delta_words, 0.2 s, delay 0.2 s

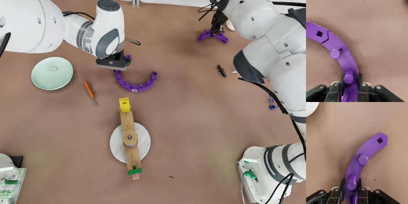R 435 688 764, 0 100 0, 4 0 -100, 25. L -109 690 466, -3 100 1, -100 -3 6, 25. Camera 706, 10 92 39, 99 -10 0

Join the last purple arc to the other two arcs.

R left 64 up 53 near 31 cw 6 close 25 L right 2 up 40 away 4 ccw 1 open 22
